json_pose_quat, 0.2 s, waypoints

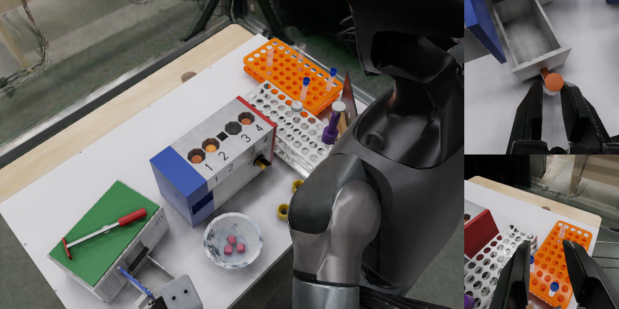R 259 -250 243, 79 49 -38, 52 -86 -2, 30. L 113 299 31, 69 -16 -70, -23 -97 0, 16. Camera -75 345 773, 41 -36 -84, -66 -75 0
{"right": {"position": [0.259, -0.250, 0.243], "rotation": [0.158, -0.802, -0.217, -0.534], "gripper": 0.030}, "left": {"position": [0.113, 0.299, 0.031], "rotation": [0.043, 0.916, -0.109, 0.383], "gripper": 0.016}}

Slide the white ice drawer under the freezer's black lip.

{"right": {"rotation": [0.159, -0.801, -0.217, -0.534]}, "left": {"position": [0.113, 0.297, 0.031], "rotation": [0.041, 0.917, -0.103, 0.383], "gripper": 0.000}}
